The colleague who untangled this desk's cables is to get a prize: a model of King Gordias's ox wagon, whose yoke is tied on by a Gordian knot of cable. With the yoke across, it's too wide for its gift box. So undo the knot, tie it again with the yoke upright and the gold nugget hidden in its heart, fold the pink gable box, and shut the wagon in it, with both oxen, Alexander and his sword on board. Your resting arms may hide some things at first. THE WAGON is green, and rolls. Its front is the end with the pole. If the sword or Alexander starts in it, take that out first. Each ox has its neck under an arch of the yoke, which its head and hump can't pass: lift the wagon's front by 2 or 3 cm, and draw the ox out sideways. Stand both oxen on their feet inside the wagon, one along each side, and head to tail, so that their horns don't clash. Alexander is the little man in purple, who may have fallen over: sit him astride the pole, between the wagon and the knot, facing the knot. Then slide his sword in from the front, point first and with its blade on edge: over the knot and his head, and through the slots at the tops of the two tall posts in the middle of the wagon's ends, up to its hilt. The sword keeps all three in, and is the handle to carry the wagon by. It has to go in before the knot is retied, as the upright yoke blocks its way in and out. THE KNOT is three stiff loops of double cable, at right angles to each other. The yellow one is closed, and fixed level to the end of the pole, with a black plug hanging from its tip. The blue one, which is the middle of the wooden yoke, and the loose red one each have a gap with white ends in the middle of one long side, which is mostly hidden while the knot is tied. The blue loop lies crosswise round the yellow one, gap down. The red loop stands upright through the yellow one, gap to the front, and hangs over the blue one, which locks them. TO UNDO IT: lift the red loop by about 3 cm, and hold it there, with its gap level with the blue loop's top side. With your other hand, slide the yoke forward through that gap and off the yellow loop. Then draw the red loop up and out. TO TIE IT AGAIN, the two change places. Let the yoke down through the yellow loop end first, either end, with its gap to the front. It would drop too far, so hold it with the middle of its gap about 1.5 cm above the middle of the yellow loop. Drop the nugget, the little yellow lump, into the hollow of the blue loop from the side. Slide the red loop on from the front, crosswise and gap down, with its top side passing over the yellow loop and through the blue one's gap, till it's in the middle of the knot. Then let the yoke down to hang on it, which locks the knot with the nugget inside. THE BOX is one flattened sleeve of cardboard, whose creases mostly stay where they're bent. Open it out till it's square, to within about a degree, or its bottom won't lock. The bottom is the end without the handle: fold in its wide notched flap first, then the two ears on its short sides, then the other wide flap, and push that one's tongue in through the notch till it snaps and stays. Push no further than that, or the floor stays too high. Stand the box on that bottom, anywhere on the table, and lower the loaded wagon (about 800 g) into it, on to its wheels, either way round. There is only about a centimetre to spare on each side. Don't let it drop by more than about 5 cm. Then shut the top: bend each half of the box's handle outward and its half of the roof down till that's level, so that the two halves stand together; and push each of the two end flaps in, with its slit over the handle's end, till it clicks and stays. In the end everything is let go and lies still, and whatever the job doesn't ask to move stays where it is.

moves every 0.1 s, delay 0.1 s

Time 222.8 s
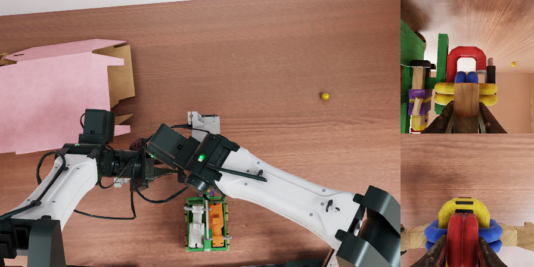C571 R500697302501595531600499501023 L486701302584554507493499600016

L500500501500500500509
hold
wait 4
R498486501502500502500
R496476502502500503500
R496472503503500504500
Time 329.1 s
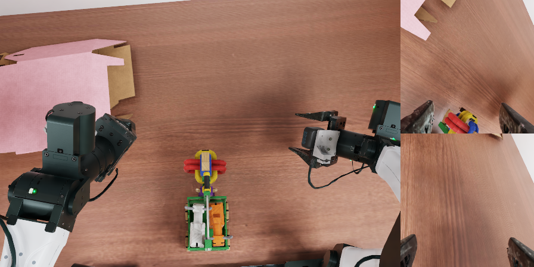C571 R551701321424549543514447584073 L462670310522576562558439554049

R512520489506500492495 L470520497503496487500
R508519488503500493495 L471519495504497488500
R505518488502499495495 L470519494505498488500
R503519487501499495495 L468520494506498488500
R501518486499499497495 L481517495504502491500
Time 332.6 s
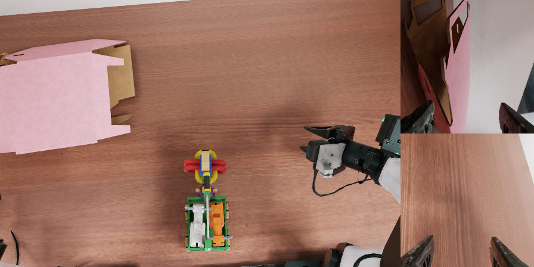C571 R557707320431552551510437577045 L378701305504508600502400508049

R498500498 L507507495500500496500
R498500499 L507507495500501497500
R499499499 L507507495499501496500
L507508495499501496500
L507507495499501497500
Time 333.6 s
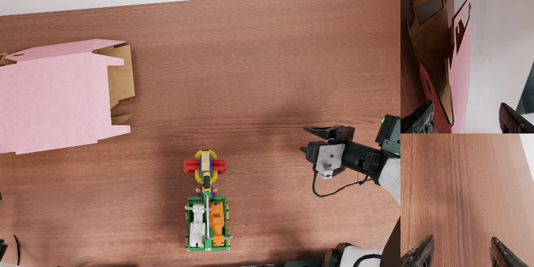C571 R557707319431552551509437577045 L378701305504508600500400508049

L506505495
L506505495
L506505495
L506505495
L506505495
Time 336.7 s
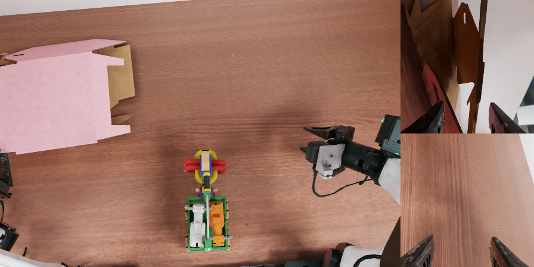C571 R557707319431552551509437577045 L382707314511507599499400507032

L494499515500497500495
L494499513
L494497510500498501500
L495494508
L495493508
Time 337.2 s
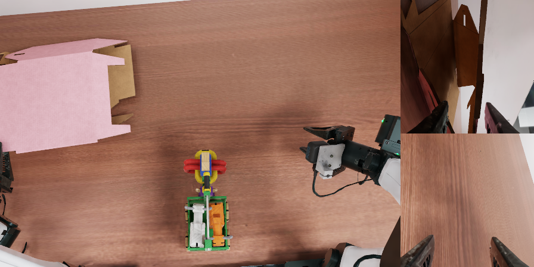C571 R557707319431552551509437577045 L382708316510508599499400508027

L495493508502500503500
L495492508502500503500
L495492507502500503500
L496494506
L496494506
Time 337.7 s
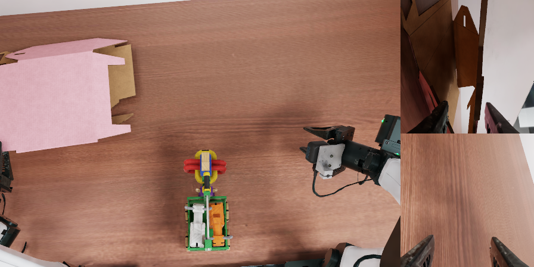C571 R557707319431552551509437577045 L382707317510508599500400508027

L496494506
L496494506
L496494506
L496495506
L497496504
L498498502
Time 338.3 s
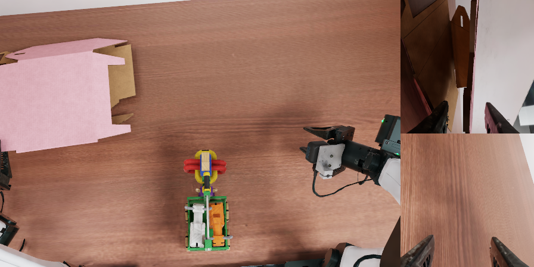C571 R557707319431552551509437577045 L381706318511507599501400507027

L498498501
L498498501
L498498501
L498498501
L498498501
L498498501
L499498501
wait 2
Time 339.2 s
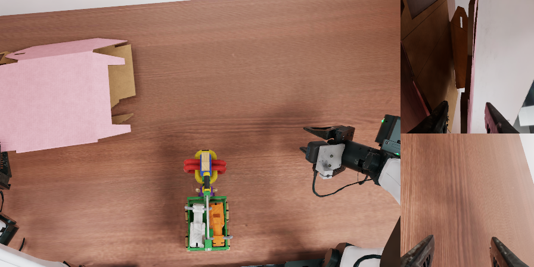C571 R557707319431552551509437577045 L381706318510507599501400507027

hold
L499499500500500500473
L500499500500500501473
L500499500500500501493
hold
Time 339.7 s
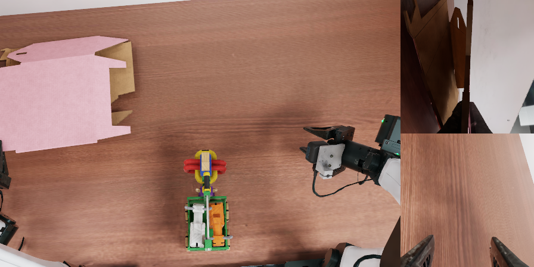C571 R557707319431552551509437577045 L381706318510506599501400506002

hold
hold
hold
hold
L504490500499500503498
L508479501499500506498
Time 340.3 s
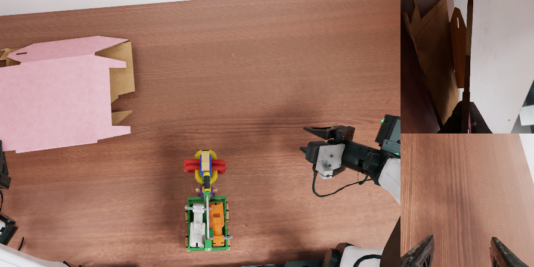C571 R557707319431552551509437577045 L381705319510507599502400507002

L517472503500501510498
L522471506501502513498
L529477511501505512498
L534482514502506511498
L530489512502505508498
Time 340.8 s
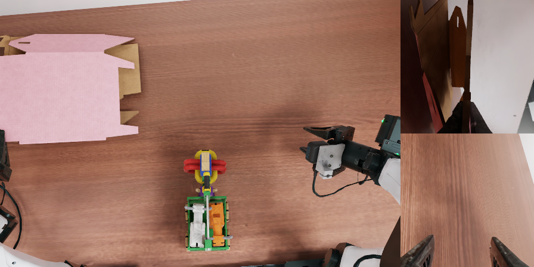C571 R557707319431552551509437577045 L388696322512509599513401507002

L531491512502505506498
L533490514502506507498
L529490512502505506498
L531490512502506506498
L533493512501505505498
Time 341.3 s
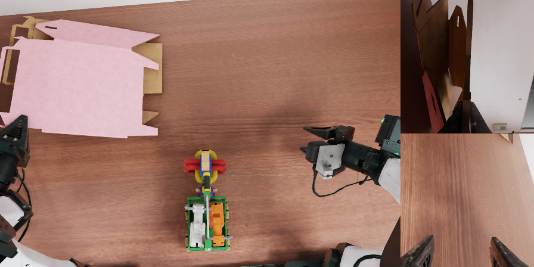C571 R557707319431552551509437577045 L403691329521508597522403503002

L530494511500505504498
L532495511500506503498
L533495511501506504498
L530497509501505503498
L533498508500506502498
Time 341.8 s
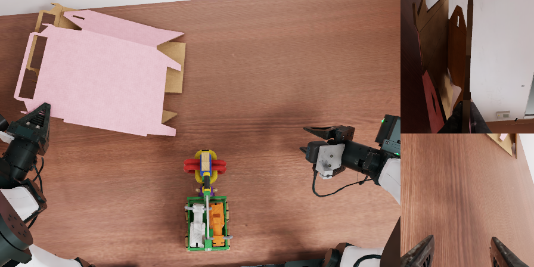C571 R557707319431552551509437577045 L416689334529509595527404501002

L535499508500506502498
L531498507501505502498
L533499507500506501498
L535499508500506501498
L532499506500506501498
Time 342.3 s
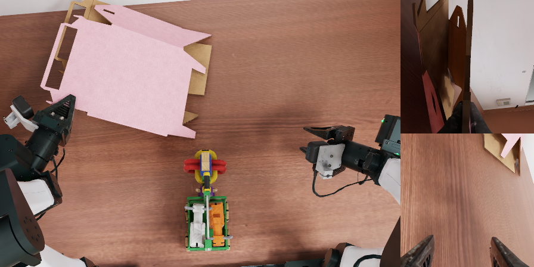C571 R557707319431552551509437577045 L431688339538510592529404498002

L533500507500507500498
L535500509500507500498
L531500508501506500498
L533500510501506500498
L533500513500506499498
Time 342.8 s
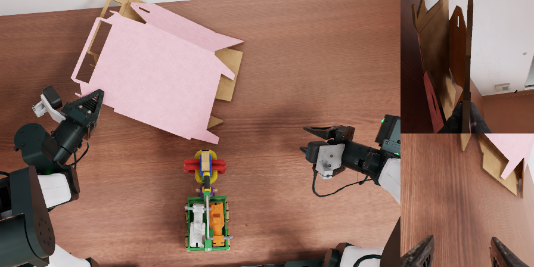C571 R557707319431552551509437577045 L446689341546510588530405496002

L529501513500506499498
L530504513499506497498
L532508514498507496498
L530508512498506495498
L532511511497507494498
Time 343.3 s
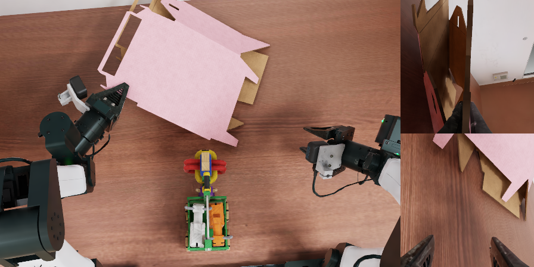C571 R557707319431552551509437577045 L460690346555510583529404493002

L534513511497507492498
L529512510497506492498
L526515508495506491498
L522515508495506491498
L522515508495506491498
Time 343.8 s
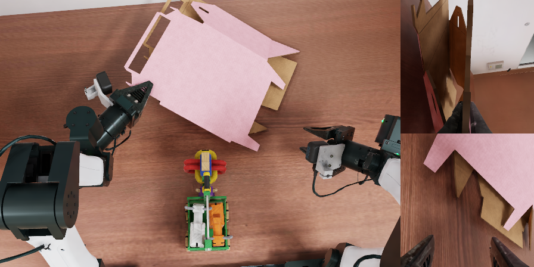C571 R557707319431552551509437577045 L471693348561508579522403493002

L515511506496504493498
L513510504496504494498
L512509504497504494498
L512509504498504494498
L512509503497504495498
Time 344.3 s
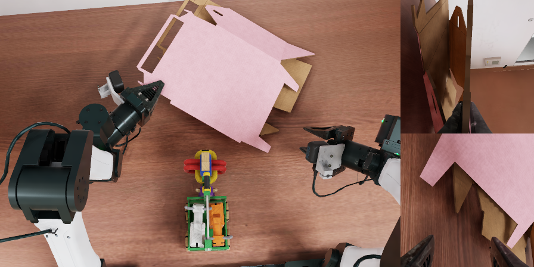C571 R557707319431552551509437577045 L477697350565506575514401496002

L509508503497503496498
L509507503498503496498
L509509503498503496498
L510510503498503495498
L508508502498503496498
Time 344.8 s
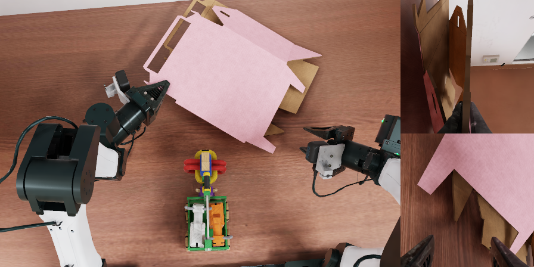C571 R557707319431552551509437577045 L479698351567505574511401497002

L505507501498502497498
L503505501498502498498
L503504501499502498498
L503504501499502498498
L503505501499502498498
L503505501499502498498
L503504501
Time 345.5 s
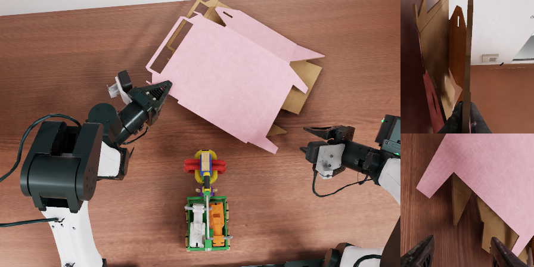C571 R557707319431552551509437577045 L480699351567505574510400498002

L503504500
L503504500
L503504500
L503504500
L503504500
L503504500
L502502500
L502501499
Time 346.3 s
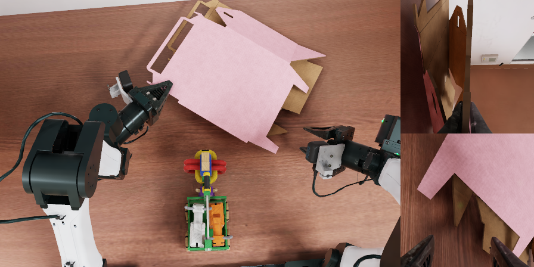C571 R557707319431552551509437577045 L481700352568504574508400498002

L502501499
L502501499
L502501499
L502501499
L502500499
L502500498
L502500498
L501501498
L501501498
R493508501499497502495 L501500498
R486517502499494504495 L501500499
R486521507500493505495
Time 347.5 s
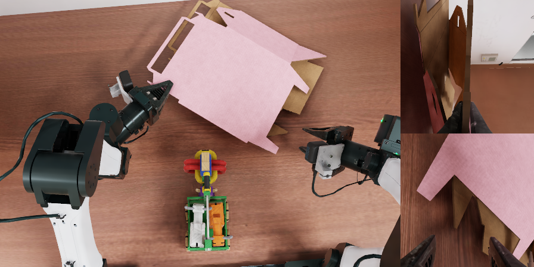C571 R556708319430552550508437577041 L481700352568504573508400498002

R488520510500494504495
R490518509501494503495
R490518510501494503495
R491514512501496501495
R491510513501498500495
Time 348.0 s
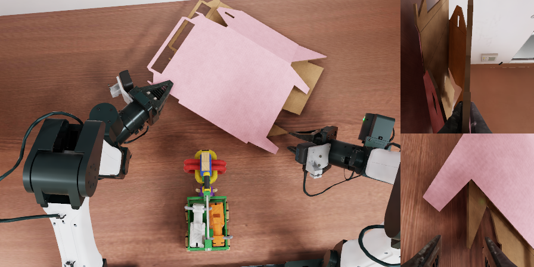C571 R550717322423548543504437578031 L481700352568504573508400498002

R490506513500499499500
R490507511
R491508512498500499500
R493510512
R496509510
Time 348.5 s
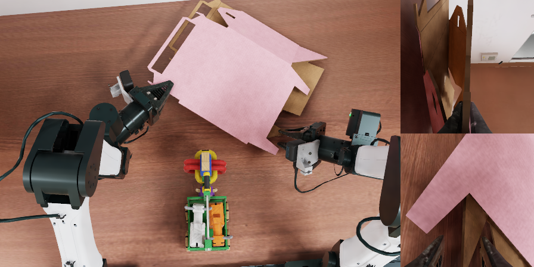C571 R545718324422547541501436577029 L481700352569504573508400498002

R497507510
R497507511500501498500
R499508509
R498508508
R497507509
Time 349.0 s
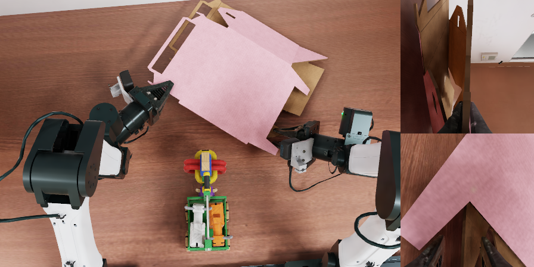C571 R543720325421547540501436577029 L481700352569504573508400498002

R495507508
R498508506498501498500
R500508504497501498500
R501507504498501498500
R501506504
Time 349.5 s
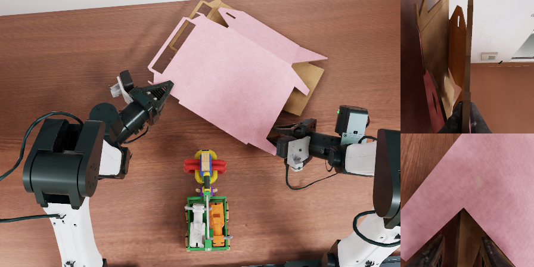C571 R541720326421547540500435576028 L481700352569504572508400498002

R502506504
R502506504
R501506504
R501506505
R502506504
R501506504
R501506504
R502506504
R502506504
R501506504
R501506505
R502506504
R501506504
R501506504
R501506504
R501506504
R501506504
R501506504
R502505503
R502503503
R502502502
R501501502
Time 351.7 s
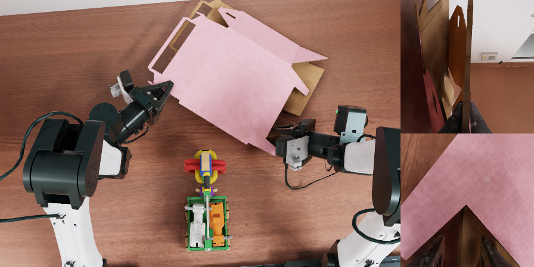C571 R541721327422549539499436577028 L481700352569504572508400498002

R501500502
R501500502
R501500502
R501500502
R501500502
R501500502
R501500502500501500472
R501500501500501500472
R501500500500500500491
R501505496496501500495 L502502497
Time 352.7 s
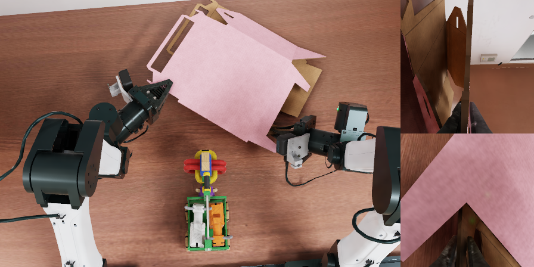C571 R541719329421546541499433574006 L480699352568503573508400497003

R501507495495502499500 L502502497
R501509494494503499500 L503503496
R501510492493503499497 L503503496
R501510492493503499498 L503503496
R501510492493503499498 L503503496
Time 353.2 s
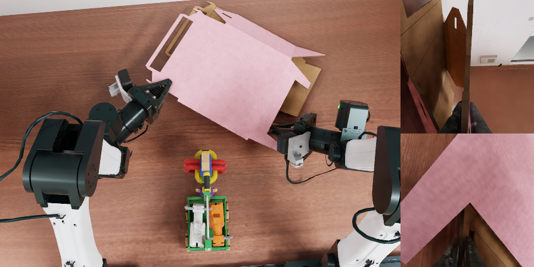C571 R541719330421545541498431572004 L480699353567503574508400497003

R501510492493503499498 L503503496
R500507493493506499498 L503500497498502499498
R499504493493509499498 L503498499498502499498
R499503491492511500498 L503496500498502498498
R498503490490511500500 L504493502498503498498
R498504491491511501500 L505490503499503497498
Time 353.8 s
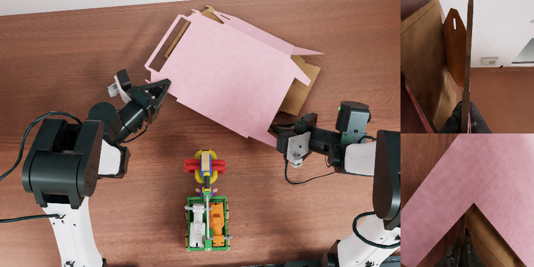C571 R541717330422544545502431572002 L479700353566505575508400499003

R498504492491510501500 L507486504499504497498
R498504492487509503499 L509485505500504496498
R498504492482509506499 L510483506501503496498
R498504492480509508499 L511483507501503497498
R498504492478508510499 L511484508502503497498
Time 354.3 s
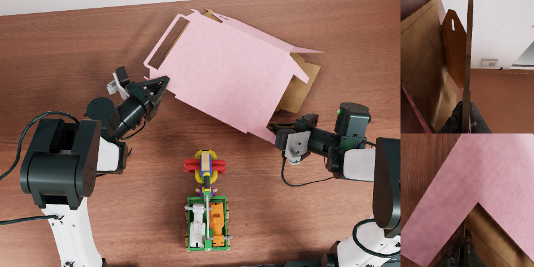C571 R540715330423543548510435575002 L479700355567506574506400502002

R498505492476508512499 L512484509502503497498
R498505491476508513499 L512485508502503497498
R499505492475508513499 L512487509501503497498
R500505492474508514499 L513488510501502498498
R500505492473508516499 L513490511
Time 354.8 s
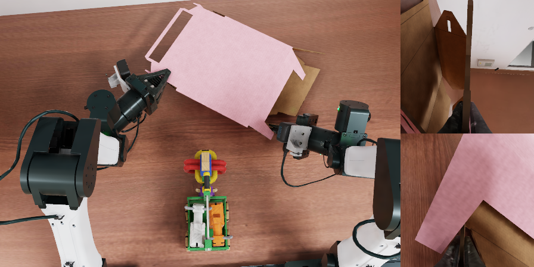C571 R540714329421543544519449584002 L480697359568504573503400503002

R500506490470508518499 L513491511
R499506488467509520499 L514494511503501499498
R499506487464510522499 L513497511
R499506486462510523499 L513499512
R499505486462511523498 L512501512
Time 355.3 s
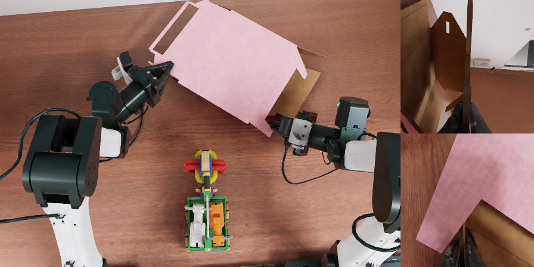C571 R539714330418541541523459588003 L482694362569503572500400504002

R500505485463510522498 L511503510
R500505484462511522498 L510506509
R500505483461511523497 L510508509501499502498
R500505482461511522497 L510510508
R501505482460510523497 L508511506500498503498
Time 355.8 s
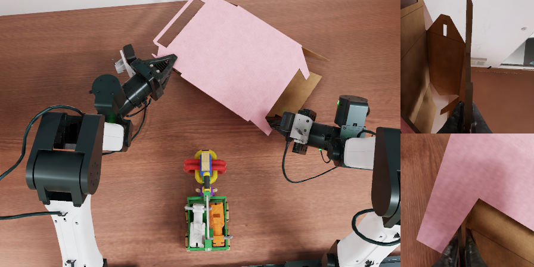C571 R539714331417539539527466590005 L484692365570500571498400502003

R501506482460510523497 L506513504500498503498
R501505482461510522497 L506514503500498503498
R501505481462510521496 L505515502500498503498
R501505481463510520496 L505515502500497503498
R501505481464510520496 L505515502500497503498
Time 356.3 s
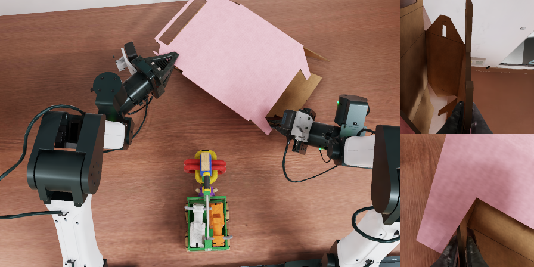C571 R539714331416538538528470591005 L484691366571500571497400502003

R501505481464510520496 L505515502500497503498
R501505481464510520496 L505515502500498504498
R501505481464510519496 L504516502500498504498
R501505481464509519496 L504516502500498504498
R501505481464509519496 L504516502500498504498
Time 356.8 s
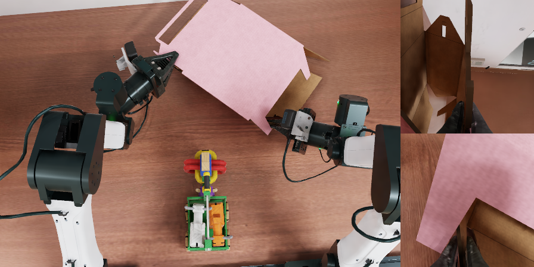C571 R539714331416538538528471591006 L484691366571500571497400502003

R501505481464509519496 L504516501500498504498
R501505481465509519496 L504516501500498504498
R501505481465510519496 L504516501500498504498
R501505481465509519496 L504516501500498504498
R500500500500500500496 L500500500500500500498
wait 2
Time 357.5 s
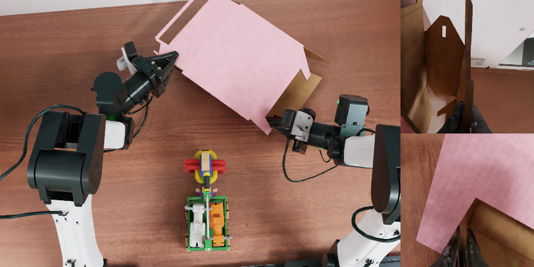C571 R539714331416538538527468591005 L484691366570500571497400503003

R502500499495502502496
R502500499494503503497
R502500500495503503497
R501500499494503503497
R501501499494503503497
R501501499494503503497
R501501499494503503497
R502501499494503503497
R501501499494503503497
R501501498494502503497
R501501498494502503497
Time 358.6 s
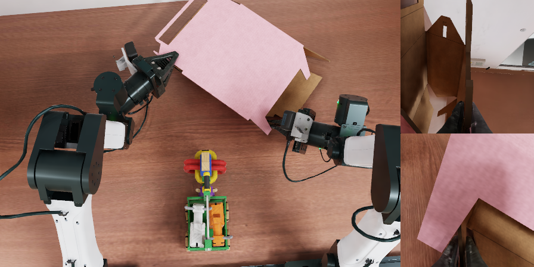C571 R539714331416538538526467591005 L484691366570500571497400503003

R501501498494503503497
R501501498494503503497
R501501498493502503497
R501501498493502503497
R501500499494502503497
R502500499494503503497
R501500499494502503497
R501500499494502503497
R501500499494502503497
R501500499494502503497
R501500499494502503497
R502500499494503503497
R501500499494502503497
R501500499494502503497
R501500499494502503497
R501500499494502503497
R500500499494502503497
R500500499494502503497
R500500499494502503497
R501500499494502503497
R501500499496502502497
R500500500499500501497
R499500500500500500497
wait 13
R502501502499500500514
R504501504499500501511
R503499505503499500507
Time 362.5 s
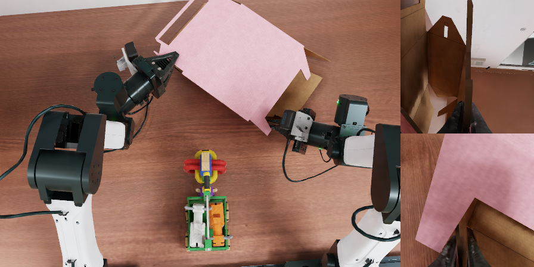C571 R539716331416540538530476592015 L486692366572500570498400502002

R501495505509496498500 L496500502
R511486503513495497500 L495501503
R520480500515495496500 L495501503
R527474499520494496500 L495500503
R527467502526492495500 L495500503
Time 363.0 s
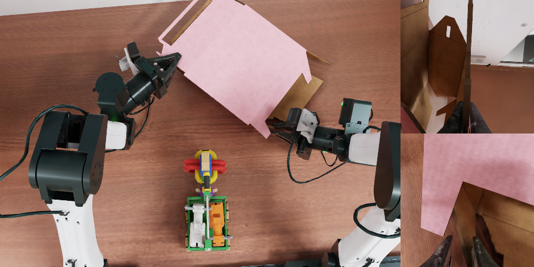C571 R544717328417542535535491593015 L486691366572500570498400502002

R531466510527492495529 L495500503
R536467517528492494529 L495500503
R536469520529492494514 L495500503
R533478528530494493500 L495500502
R530489533528496494500 L496500502
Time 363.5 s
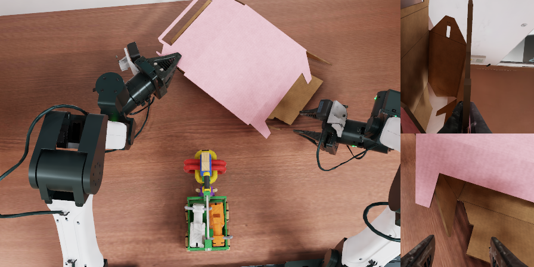C571 R558709332417540539536485592044 L486691366572500570498400502002

R525493531524497495500 L498500502
R526494531521498496500 L498500501
R527493533521499496500 L498500501
R525493531520499496500 L498500501
R526494531519500496500 L498500501
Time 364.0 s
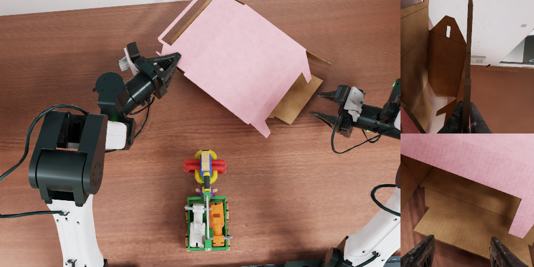C571 R568710344419537546540477589044 L486691366571500570498400502002

R527494533518501497500 L498500501
R526494531517500497500 L498500501
R526494530515501497500
R526493530516501497500
R525493529515501497500
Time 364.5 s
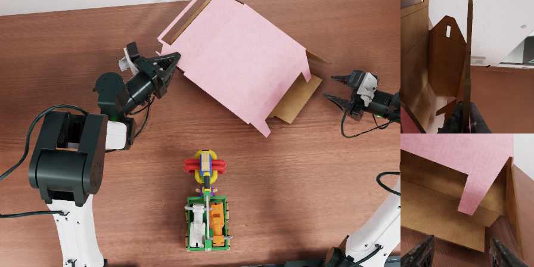C571 R579711357423533554546471584044 L486691366571500570497400502002

R522494524514500497500
R519494520513499497500
R516494517514498496500
R514493515514498495500
R510493510514497494500
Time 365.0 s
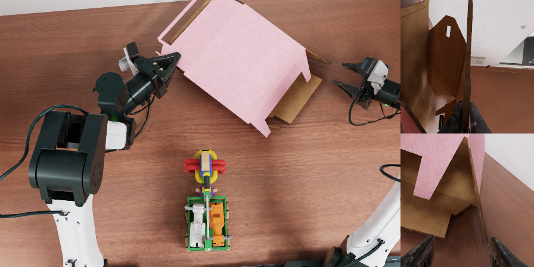C571 R585712364425530558551471581044 L486691366571500570497400502002

R509493508514497494500
R509493508514497494500
R510493509514497494500
R510493509514497494500
R509493508514497493500
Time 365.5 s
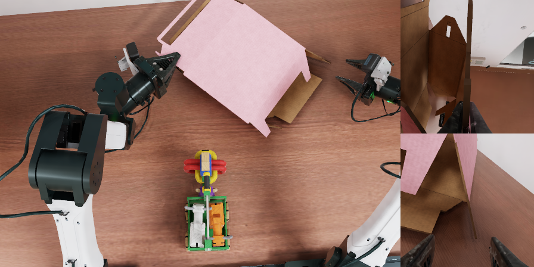C571 R587712367425530560553471580044 L485692366571500570497400503002

R505493505514496493500
R502493503513496492500
R502493503514496492500
R502493503514496492500
R502493502513496493500
